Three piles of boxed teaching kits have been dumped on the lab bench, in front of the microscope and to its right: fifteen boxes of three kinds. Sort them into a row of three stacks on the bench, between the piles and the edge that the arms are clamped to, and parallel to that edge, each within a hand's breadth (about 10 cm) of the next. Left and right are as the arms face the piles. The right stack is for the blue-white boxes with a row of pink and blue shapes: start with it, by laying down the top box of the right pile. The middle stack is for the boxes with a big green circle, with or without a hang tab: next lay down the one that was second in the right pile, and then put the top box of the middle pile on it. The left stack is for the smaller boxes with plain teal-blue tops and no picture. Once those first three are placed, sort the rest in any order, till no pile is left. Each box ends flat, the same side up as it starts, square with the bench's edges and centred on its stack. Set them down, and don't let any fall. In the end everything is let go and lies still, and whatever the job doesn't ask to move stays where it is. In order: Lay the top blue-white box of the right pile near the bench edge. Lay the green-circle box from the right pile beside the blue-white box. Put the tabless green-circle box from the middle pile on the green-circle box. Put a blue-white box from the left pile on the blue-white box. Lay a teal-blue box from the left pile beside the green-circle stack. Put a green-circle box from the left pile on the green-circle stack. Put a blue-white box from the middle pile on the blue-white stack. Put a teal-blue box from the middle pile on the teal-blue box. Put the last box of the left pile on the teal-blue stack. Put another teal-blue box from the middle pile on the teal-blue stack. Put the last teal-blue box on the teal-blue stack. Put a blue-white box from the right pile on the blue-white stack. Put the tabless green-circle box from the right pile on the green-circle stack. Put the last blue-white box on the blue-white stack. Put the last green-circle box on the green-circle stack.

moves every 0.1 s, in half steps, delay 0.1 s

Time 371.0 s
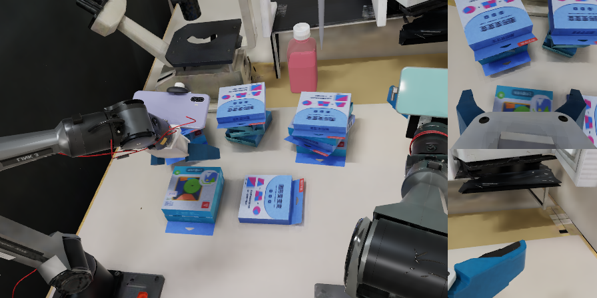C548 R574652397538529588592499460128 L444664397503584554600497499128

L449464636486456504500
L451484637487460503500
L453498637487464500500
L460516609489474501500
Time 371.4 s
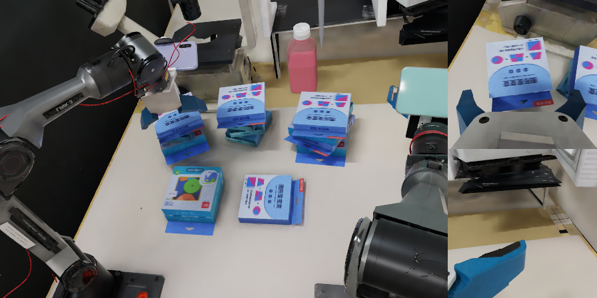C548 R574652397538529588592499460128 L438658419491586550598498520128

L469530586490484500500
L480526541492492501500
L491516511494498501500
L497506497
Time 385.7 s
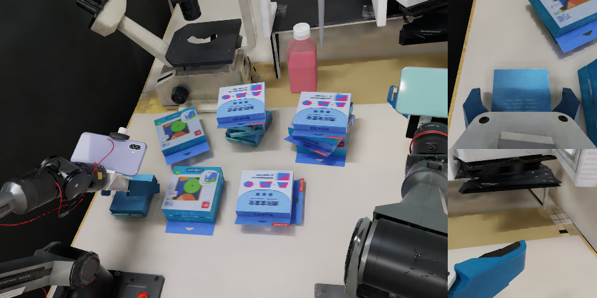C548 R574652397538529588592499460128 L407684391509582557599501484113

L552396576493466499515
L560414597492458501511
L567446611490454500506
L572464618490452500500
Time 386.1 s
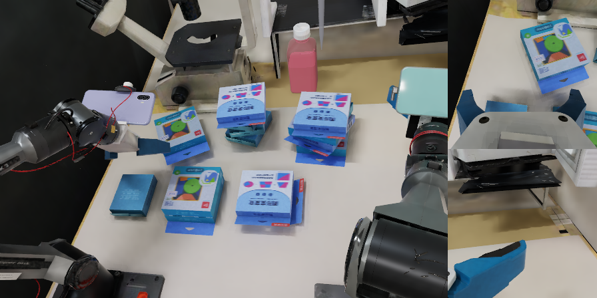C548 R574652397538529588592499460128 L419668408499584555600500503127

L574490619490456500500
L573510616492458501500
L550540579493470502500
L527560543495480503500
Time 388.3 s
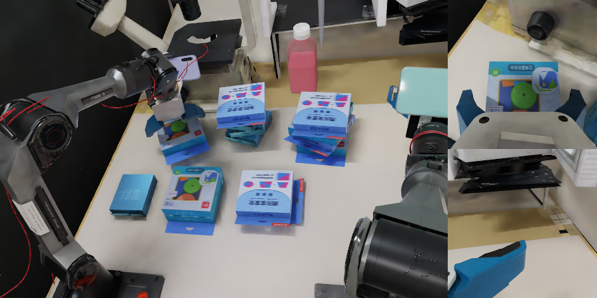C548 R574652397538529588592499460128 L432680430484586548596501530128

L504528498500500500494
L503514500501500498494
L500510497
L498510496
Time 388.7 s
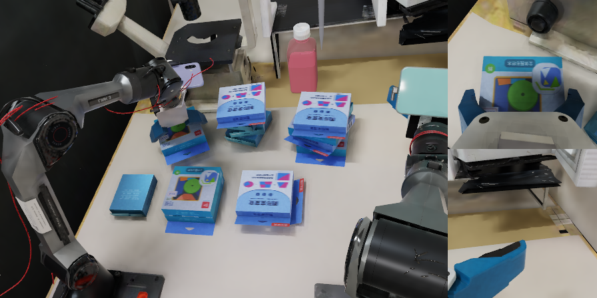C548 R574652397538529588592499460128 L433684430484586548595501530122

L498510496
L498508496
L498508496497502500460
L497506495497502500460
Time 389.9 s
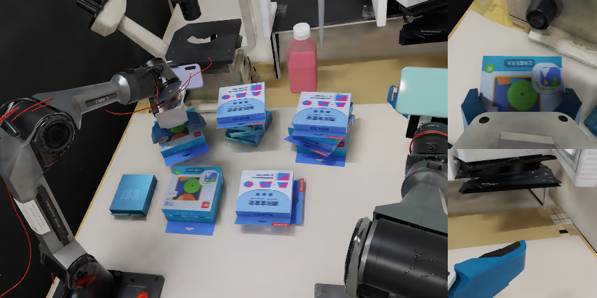C548 R574652397538529588592499460128 L433682427486587547596501528114

L512366399504532501490
L532400369504538501490
L546446344503542500490
L552472337503542500490
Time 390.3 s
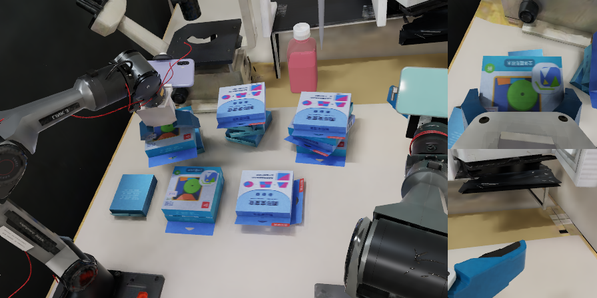C548 R574652397538529588592499460128 L436665406495587549600502506114

L549500344503538497490
L546518357504534495490
L528544415505520497490
L516558464507512495490
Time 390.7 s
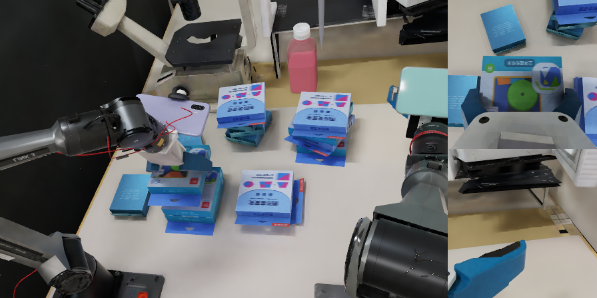C548 R574652397538529588592499460128 L443671380504589546599504483114

L514534501508504493490
L516506513509502492490
L517486514508500493490
L512484510505500494490
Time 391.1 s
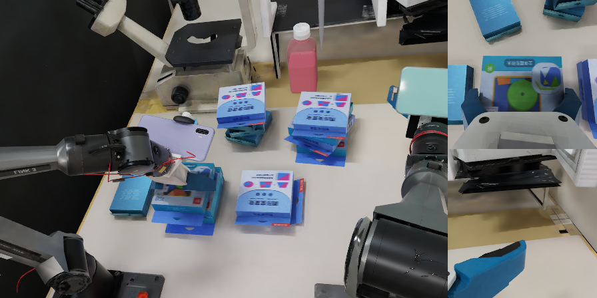C548 R574652397538529588592499460128 L443677379506588548598503482114

L511484509504500495490
L511484509504500495490
L511484509
L509486508
L509486508
L508488506
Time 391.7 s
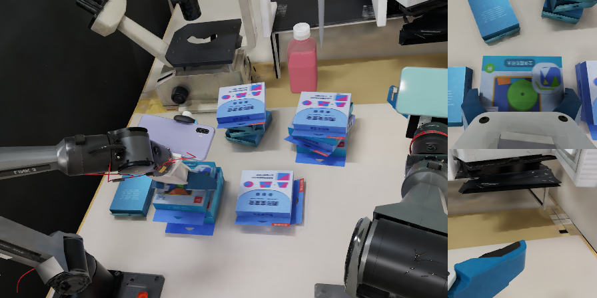C548 R574652397538529588592499460128 L444677380507587548598502482114

L505492504
L502496501
hold
hold
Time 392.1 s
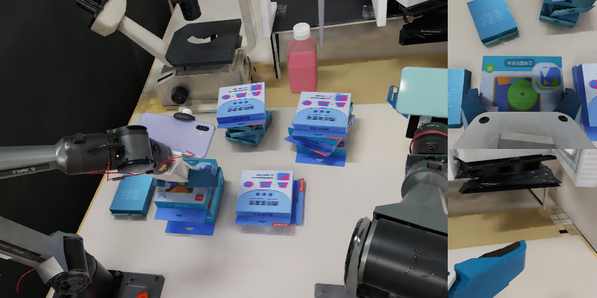C548 R574652397538529588592499460128 L445676380508587549598501482114

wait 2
L500506500
L502512501
L502514501500500500515
L498514499500500500515
L496486502500500503512
L494458501
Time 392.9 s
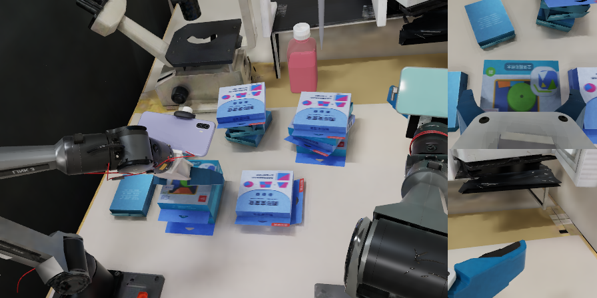C548 R574652397538529588592499460128 L446675381510586550598498482127

L524438534499496504500
L550430566497494503500
L570450598496492505500
L580472614496494505500
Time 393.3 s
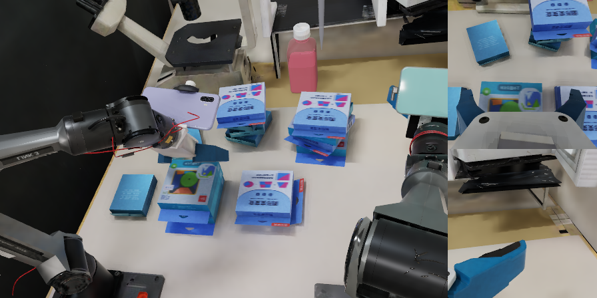C548 R574652397538529588592499460128 L454663390511584553599497485127

L576488626497492507500
L569494631496492505500
L564496634496492505500
L561498634496494505500
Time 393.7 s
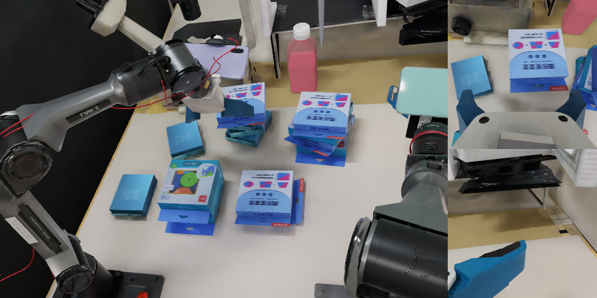C548 R574652397538529588592499460128 L470656416509583555599496490127

L548522606495496506500
L534546576493498505500
L514550534492500507500
L504538508491500505500
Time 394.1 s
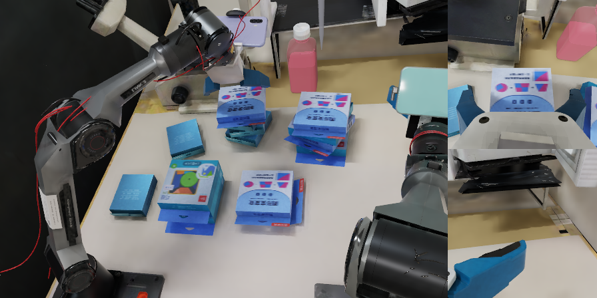C548 R574652397538529588592499460128 L478659432507583555600497492127

L498524496493500505500
L496516492495500503500
L496518492495500503500
L496518492495500503500
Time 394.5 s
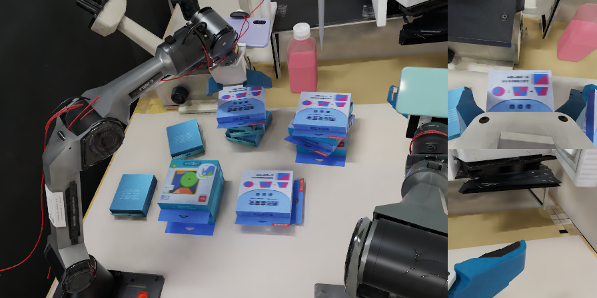C548 R574652397538529588592499460128 L478659433507583555600497492127

L495518493495500503500
L497514495
L498510496
L497504497
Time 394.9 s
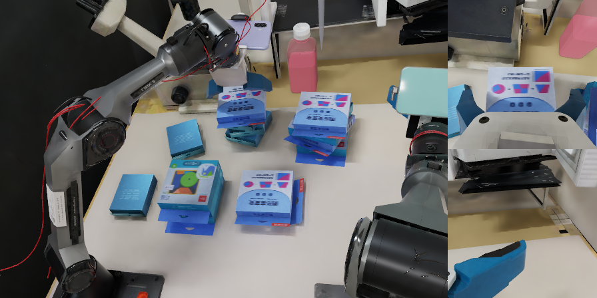C548 R574652397538529588592499460128 L478661432506584553600498492127

hold
hold
L497532500495500503500
L497560500492498507500
L500562500493498505500
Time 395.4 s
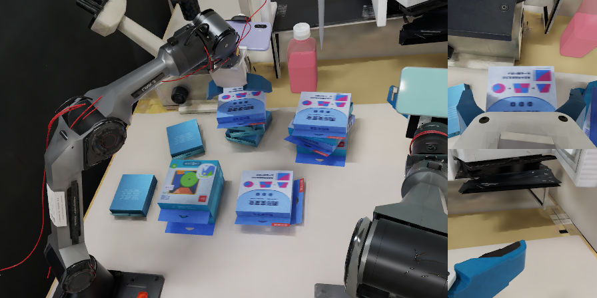C548 R574652397538529588592499460128 L477663432505585552600499493127

L503550500
L507524503501500498495
L506508505503500497495
L505504504
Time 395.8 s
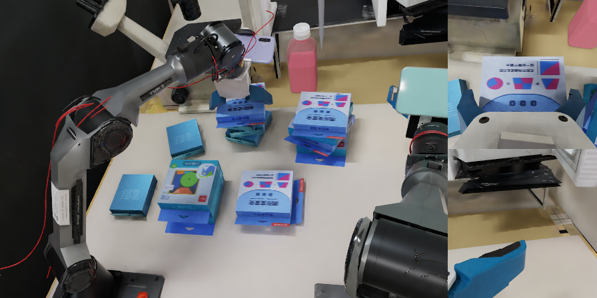C548 R574652397538529588592499460128 L477670431503587550600501493125

L502502504
hold
hold
L502500504502498501460
L500498503502498501460
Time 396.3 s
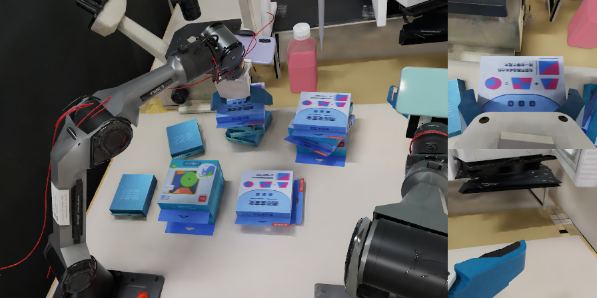C548 R574652397538529588592499460128 L477671431503587550600500493120

L500498503500500500464
L502500501500500500464
L502500501500500500464
L502470491501502498490
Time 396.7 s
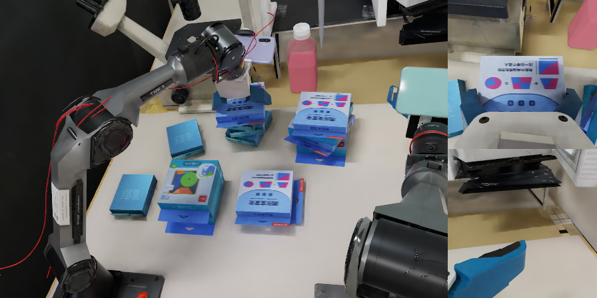C548 R574652397538529588592499460128 L477671431503587550600500493117

L502442481504504495490
L511432429504506495490
L521428378505510494490
L531448335502512494490
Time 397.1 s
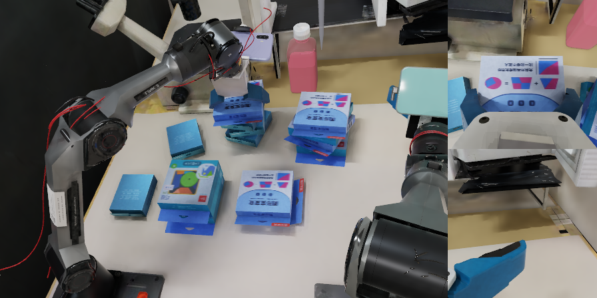C548 R574652397538529588592499460128 L477665426504586551600500492117

L529470321501512493490
L525500322498510496490
L523520326497508497490
L520548339499506502490
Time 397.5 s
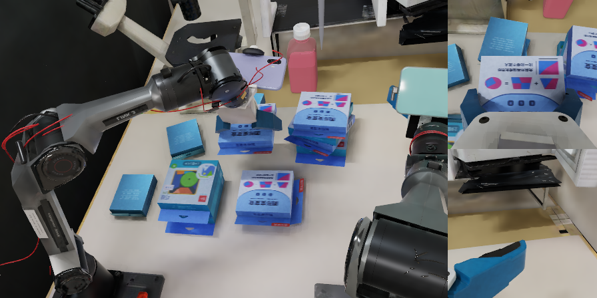C548 R574652397538529588592499460128 L483662398509586550599499484117

L517566349498504506490
L511580401
L506586448
L500562484
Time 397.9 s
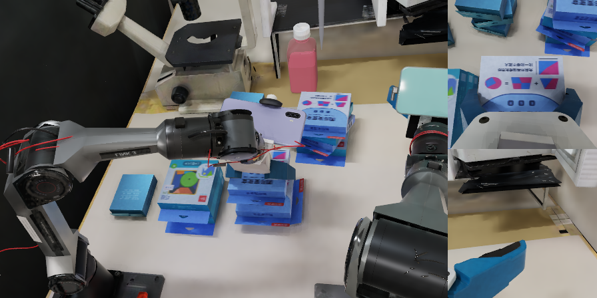C548 R574652397538529588592499460128 L485675375507587549598502482117

L503530497
L506504499
L504498498
hold
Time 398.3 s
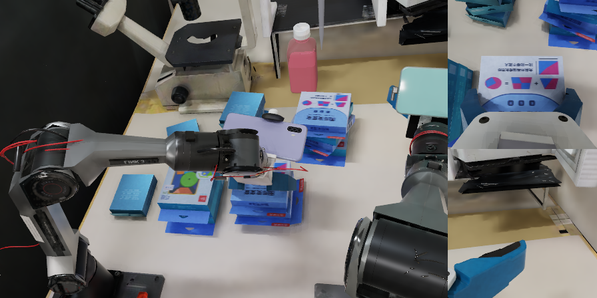C548 R574652397538529588592499460128 L485679375507587549598502482117

hold
hold
hold
L504496498
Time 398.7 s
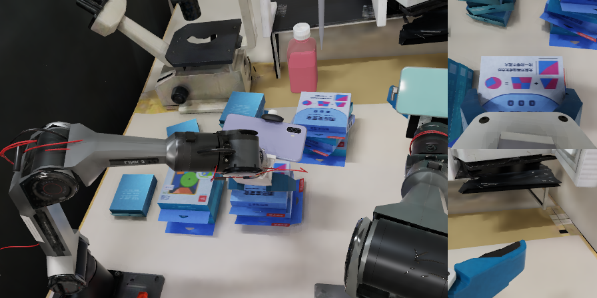C548 R574652397538529588592499460128 L485680375507587549598502482117

L503496500
L503496500
hold
hold
hold
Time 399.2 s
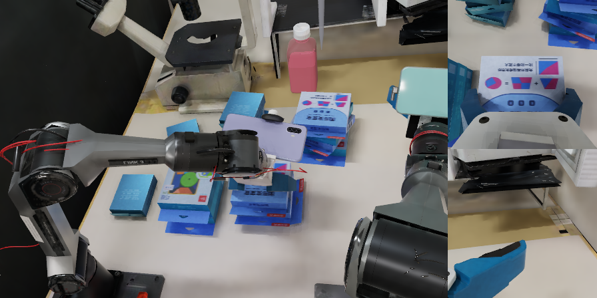C548 R574652397538529588592499460128 L486679374508587549598501482116

hold
L500510497500500497490
L501520496498502496490
L501520496498502496514
L501514498497502497513
L499474504498500499510
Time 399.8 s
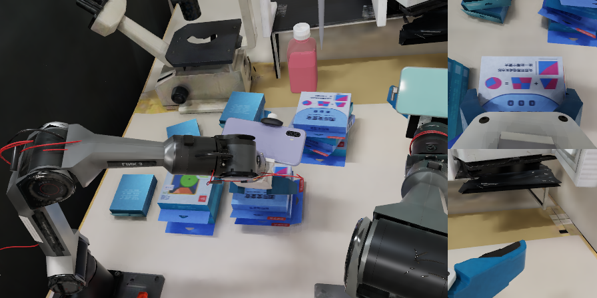C548 R574652397538529588592499460128 L486681374510587549598499481122

L497442510
L490418554503502500492
L480408597507504501492
L471420638509508502486
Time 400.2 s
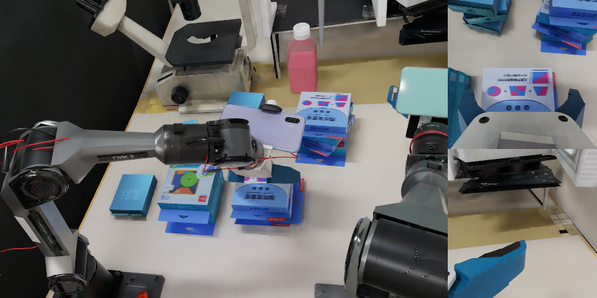C548 R574652397538529588592499460128 L487670380514585550598497479120

L470432655510512503489
L470454664510514503494
L479470669513516500500
L485494671511516499500
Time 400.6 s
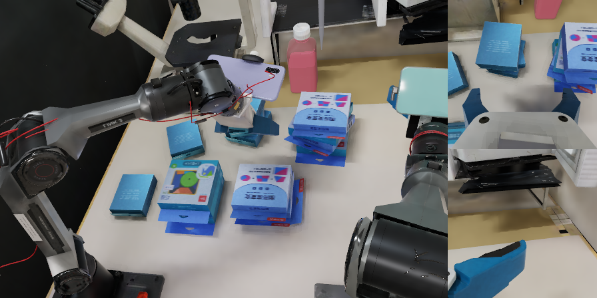C548 R574652397538529588592499460128 L481660407516582555596499474110

L485512671510516500500
L491536635507512501500
L498554598504510501500
L504544552
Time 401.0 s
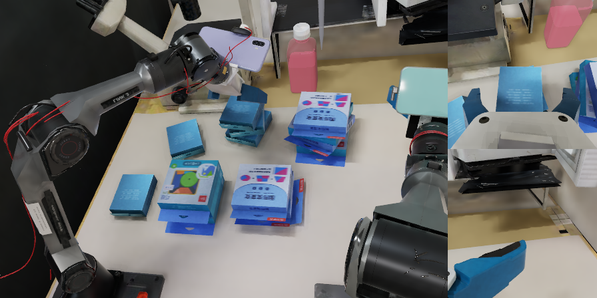C548 R574652397538529588592499460128 L477663429518579558595501468110

L510528523
L507514508
L505510504
L503512503
